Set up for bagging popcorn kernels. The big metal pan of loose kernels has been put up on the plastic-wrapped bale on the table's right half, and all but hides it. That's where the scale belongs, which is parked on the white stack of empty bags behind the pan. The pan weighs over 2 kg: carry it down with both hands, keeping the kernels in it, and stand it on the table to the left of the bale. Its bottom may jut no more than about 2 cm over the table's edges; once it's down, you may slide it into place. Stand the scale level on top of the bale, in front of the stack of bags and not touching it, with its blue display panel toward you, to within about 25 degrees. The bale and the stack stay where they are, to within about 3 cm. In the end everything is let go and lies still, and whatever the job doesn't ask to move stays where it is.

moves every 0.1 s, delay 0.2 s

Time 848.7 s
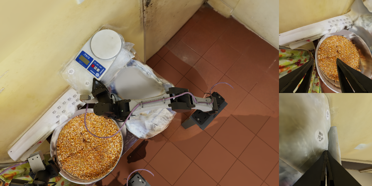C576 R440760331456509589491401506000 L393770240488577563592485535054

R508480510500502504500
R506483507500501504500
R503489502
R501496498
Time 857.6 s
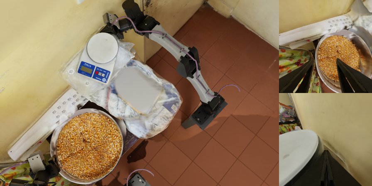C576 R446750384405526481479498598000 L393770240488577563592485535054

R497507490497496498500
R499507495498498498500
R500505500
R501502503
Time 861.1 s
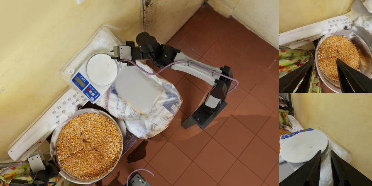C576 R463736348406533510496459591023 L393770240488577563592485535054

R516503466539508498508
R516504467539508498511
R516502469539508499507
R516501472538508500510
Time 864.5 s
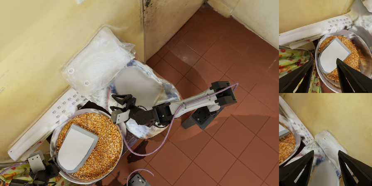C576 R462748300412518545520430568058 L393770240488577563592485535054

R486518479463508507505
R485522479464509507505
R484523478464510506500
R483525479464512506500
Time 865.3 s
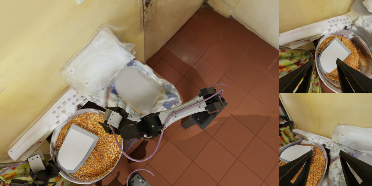C576 R452752286413530540541496591066 L393770240488577563592485535054

R484532480466516504500
R485531480466515504500
R486532479466515504500
R486533479466515503505
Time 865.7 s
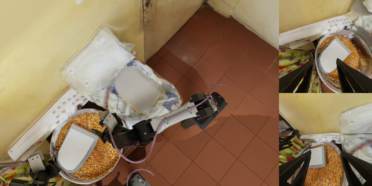C576 R446757278415536539550531581072 L393770240488577563592485535054

R485534478465514503505
R485538478466513502500
R486542478466513502500
R487550481467513501500
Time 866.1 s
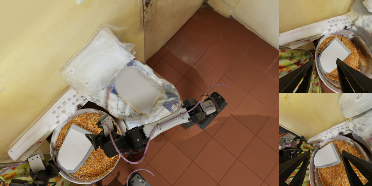C576 R440762271417541536555561557076 L393770240488577563592485535054

R489557483468513501500
R492561489473512500500
R494561493477511500500
R495560496482509500500
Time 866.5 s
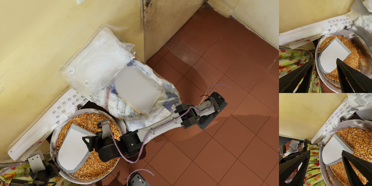C576 R436772265418547532556578527076 L393770240488577563592485535054

R496561498484508500500
R495558499487507499500
R495555500488507499500
R496541501492505499500
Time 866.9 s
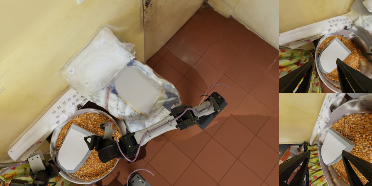C576 R435785263419551530555583507076 L393770240488577563592485535054

R499531503495503498500
R500524504498502497500
R500521504500501496500
R501521504501501495500
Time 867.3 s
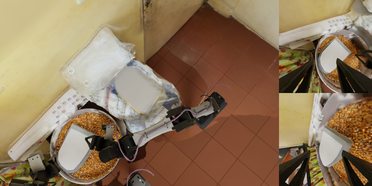C576 R434792262419551529553585498076 L393770240488577563592485535054

R502521504501500495500
R502520503501500495500
R502516503501500496500
R502511503501500497500
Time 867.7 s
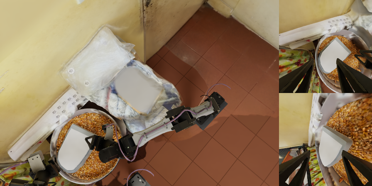C576 R434794262419552528553585496076 L393770240488577563592485535054

R502507504
R502503504
R501501503
hold
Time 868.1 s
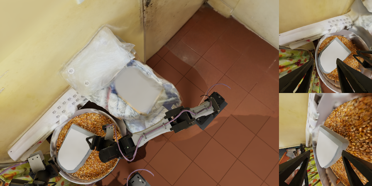C576 R434797262421554528555583497076 L393770240488577563592485535054

hold
R500498499
R500498499
R500498499
R500498499
R500498499
R500498499
R500498499
R500498499
R500498499
R500498499
R500498500
R500501500
R500504500
R500507500
R499508499
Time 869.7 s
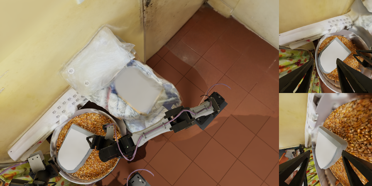C576 R435798263421554529556583497076 L393770240488577563592485535054

R498508499
R498509498
R498512499
R498512499
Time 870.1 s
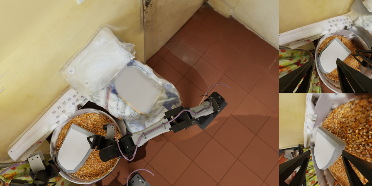C576 R435800263421555529556583497076 L393770240488577563592485535054

R497513499
R498515499
R498517499
R498517499
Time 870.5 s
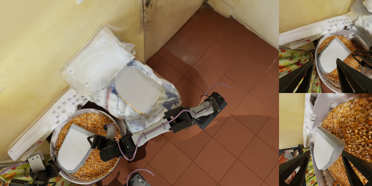C576 R435801263421554529556583497076 L393770240488577563592485535054

R498516499
R498516499
R498517499
R498516499
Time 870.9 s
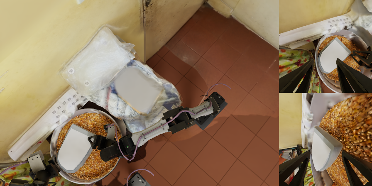C576 R435804263421555529556583497076 L393770240488577563592485535054

R498516499
R497516500
R496516500
R497515500
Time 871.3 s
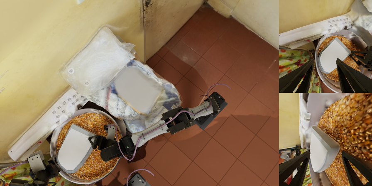C576 R435807263421554529556583497076 L393770240488577563592485535054

R495514500
R494512501
R492511501
R489508501
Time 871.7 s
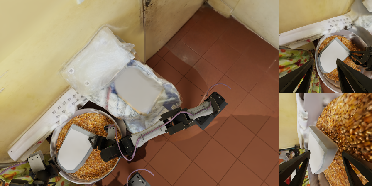C576 R435809263421555529556583497076 L393770240488577563592485535054

R486504502
R485501503
R486502504
R487502504
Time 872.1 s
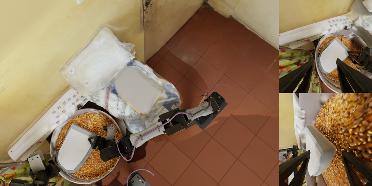C576 R433812263422555529557582497076 L393770240488577563592485535054

R488502503
R488503503
R488504503
R488504503
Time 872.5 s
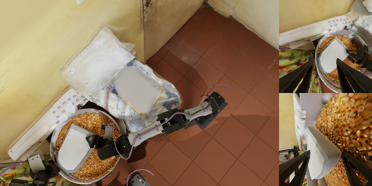C576 R430812264421554529555583496076 L393770240488577563592485535054

R492505503
R495504503
R497504502
R497504501
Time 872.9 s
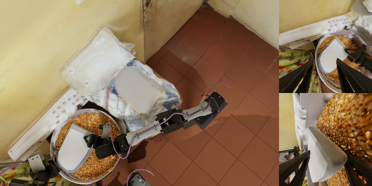C576 R428812265421554529555583496076 L393770240488577563592485535054

R497504501
R497503501
R498503501
R499503501
R500503501
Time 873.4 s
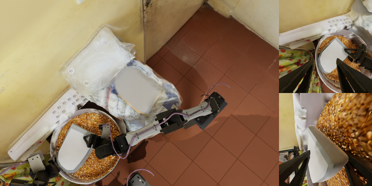C576 R427812265421554529555583496076 L393770240488577563592485535054

R500503501
R500503501
R500503501
R501503501
R501503501
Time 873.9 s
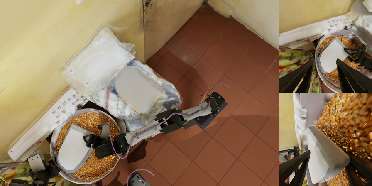C576 R427812265420554528555583497076 L393770240488577563592485535054

R501503501
R501503501
R501503501
R501503501
R501503501
R501503501
R501503501
R501503501
R501503501
R501503501
R501503501
R501500500501500499472
R501498501501500500472
R500489500501501503460
R503486495500499503463
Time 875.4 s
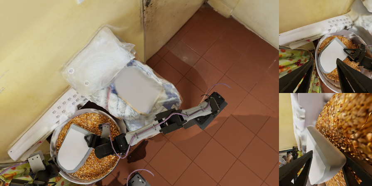C576 R427813266421554530555583497059 L393770240488577563592485535054

R506484490500496503460
R512489486503493500460
R516485483504493500462
R517475483505494502462
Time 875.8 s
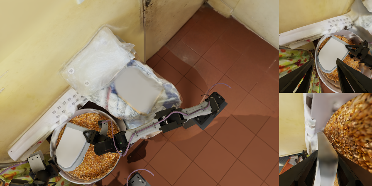C576 R424808271417544535544589491039 L393770240488577563592485535054

R517467482505495504462
R515460481505495506490
R514454482504496507490
R513450482503496508490
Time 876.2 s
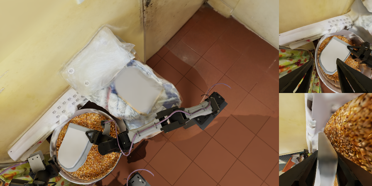C576 R427807270416541534541591492037 L393770240488577563592485535054

R511446483502497509490
R510442483500497509490
R507440484499498510490
R506437485498498510490
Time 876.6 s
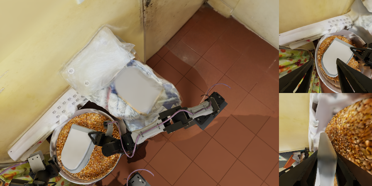C576 R431804269415539535541591497035 L393770240488577563592485535054

R503439486497498510490
R502441487496499511490
R501442487496499511490
R500442487495499512490
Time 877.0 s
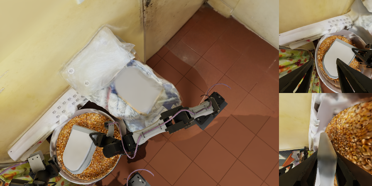C576 R432803268415540535542591499035 L393770240488577563592485535054

R500442488495499512490
R500442488495499512490
R499444489495499512490
R497448492494500512490
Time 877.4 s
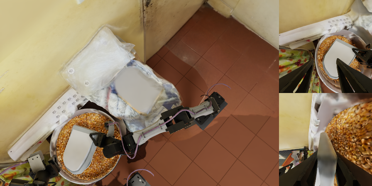C576 R433802268415540535543590500035 L393770240488577563592485535054

R495456497494501512490
R493463502494503512490
R493472503494503510490
R493481503495503508490
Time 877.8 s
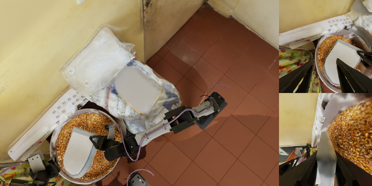C576 R434796264414539532542591502034 L393770240488577563592485535054

R495488501496502506490
R496490500497502505490
R496492500498501504490
R497494500498501503490
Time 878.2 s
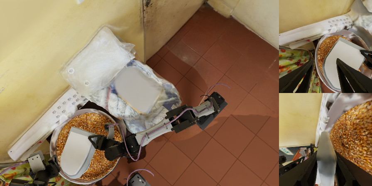C576 R433791264412535532536593499034 L393770240488577563592485535054

R498496500
R499499500
hold
R500502500
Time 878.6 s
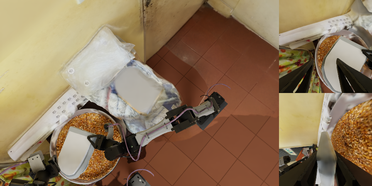C576 R433789264411533532533594496034 L393770240488577563592485535054

R500502500
R504490501505498497490
R509478502510496495490
R515461503517494492490
R519448504522492490490
R520444503527491489490
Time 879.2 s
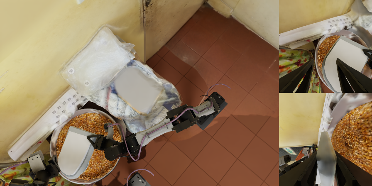C576 R433786264411533532534594500034 L393770240488577563592485535054

R519448503531490488490
R516460503535491486490
R515473501539491483490
R514481499540490481490
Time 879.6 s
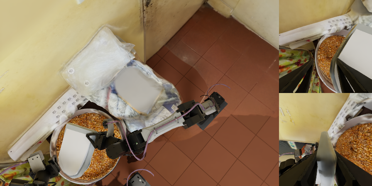C576 R437765267410528533536591521034 L393770240488577563592485535054

R515483498541490480490
R516480498541490481490
R516474499541491483490
R516471500540491484490
